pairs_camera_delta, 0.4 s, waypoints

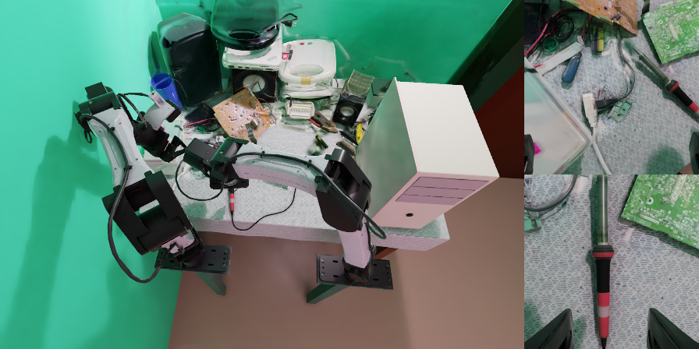R -90 12 823, -4 11 99, 100 -5 4, 47. L -246 -96 762, 39 1 92, 77 55 -33, 97. Camera 843, 2 -49 -87

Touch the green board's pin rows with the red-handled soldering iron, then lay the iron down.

done
